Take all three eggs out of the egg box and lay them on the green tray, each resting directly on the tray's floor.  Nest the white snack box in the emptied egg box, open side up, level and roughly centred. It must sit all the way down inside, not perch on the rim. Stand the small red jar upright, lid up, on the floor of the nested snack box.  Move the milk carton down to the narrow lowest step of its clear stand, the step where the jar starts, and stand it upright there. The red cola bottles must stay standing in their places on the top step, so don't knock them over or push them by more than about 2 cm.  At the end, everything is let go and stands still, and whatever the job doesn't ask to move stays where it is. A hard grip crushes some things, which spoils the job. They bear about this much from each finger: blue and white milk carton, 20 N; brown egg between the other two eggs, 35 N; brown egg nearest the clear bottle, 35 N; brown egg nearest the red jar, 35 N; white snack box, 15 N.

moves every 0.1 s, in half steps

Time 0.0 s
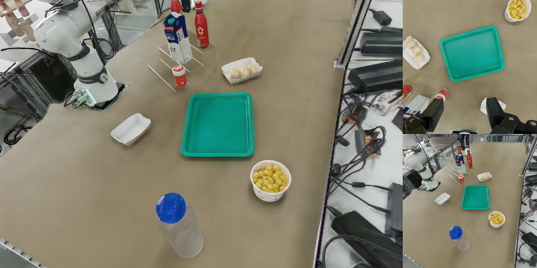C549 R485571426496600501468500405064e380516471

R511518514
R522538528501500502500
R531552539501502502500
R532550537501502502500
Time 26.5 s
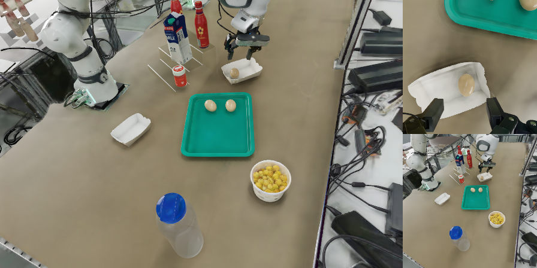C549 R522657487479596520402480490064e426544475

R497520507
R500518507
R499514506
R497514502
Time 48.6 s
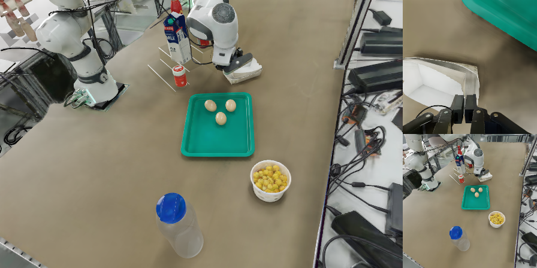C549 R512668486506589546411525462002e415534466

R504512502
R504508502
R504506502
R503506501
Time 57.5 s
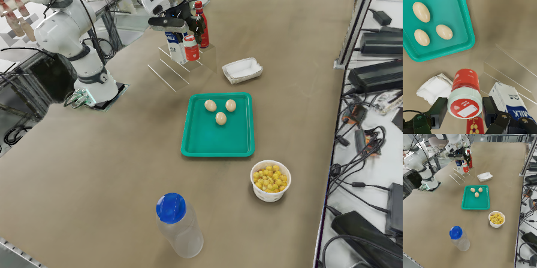C549 R478615462512593534406500534053e362513480

R567464494
R539490502
R540504511
R551510518
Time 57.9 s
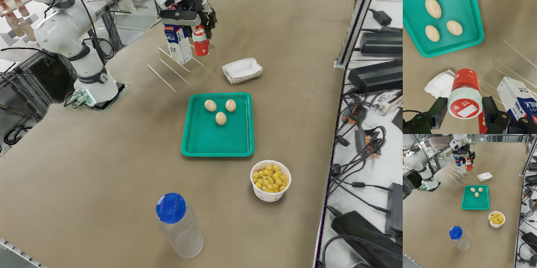C549 R488613463512593534406500534053e370514477

R568526526
R561538530
R548544529
R549540533
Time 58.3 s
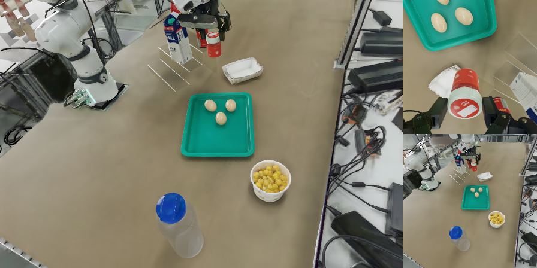C549 R499620469511594533406499533053e381516474

R549542533
R551544532
R549542533
R550542535
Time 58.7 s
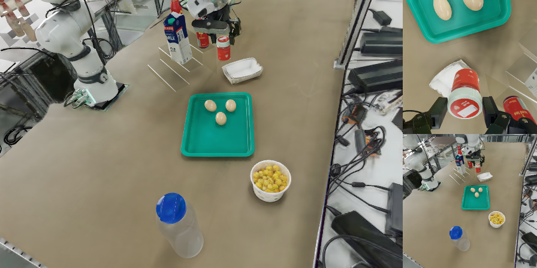C549 R508629476511593534406499533053e391519472

R548542536
R550542535
R548540536
R548540536
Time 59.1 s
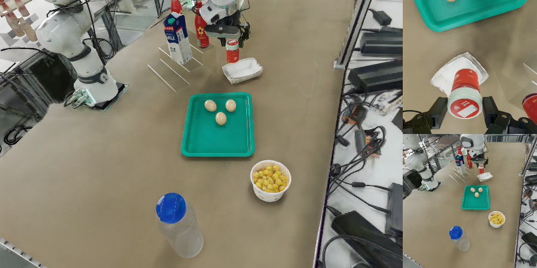C549 R518638483511593534406499533053e401523471

R547540537
R548540539
R545544535
R544548534
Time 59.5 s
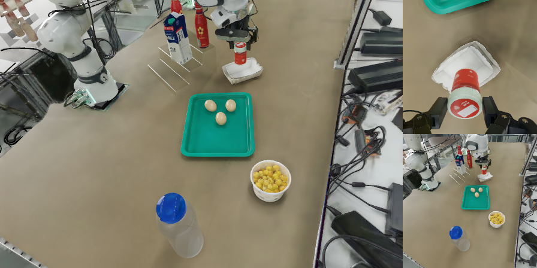C549 R526646491511593534406499533053e410529471

R530554521
R516552511
R507542503
R505532504
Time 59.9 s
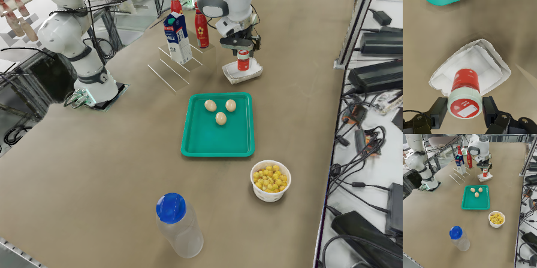C549 R529656492511594533406499534053e416534471

R503528505
R503526505
R504522502
R502516503
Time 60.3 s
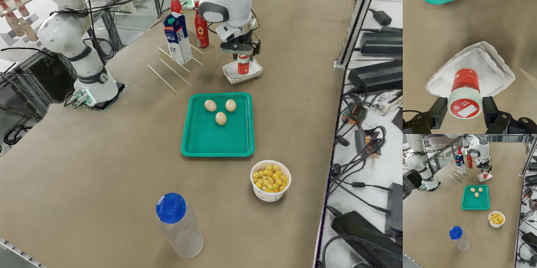C549 R529661492511594533406499534053e418536471

R502516503
R502516503
R503512505
R503510505
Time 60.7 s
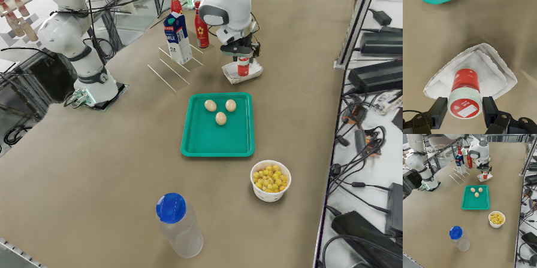C549 R529663492511594533406499534053e419537471

R503508505
R502508503
R502504503
R502502503
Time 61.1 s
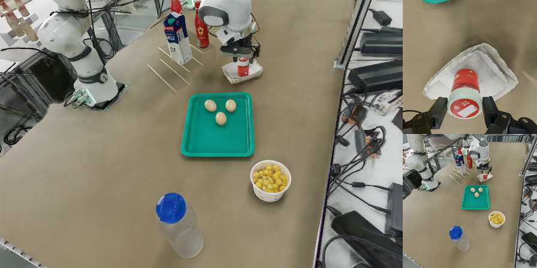C549 R529664492511594533406499534053e419537471

R502502503
R502502503
R502504503
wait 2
R501502502502500499514
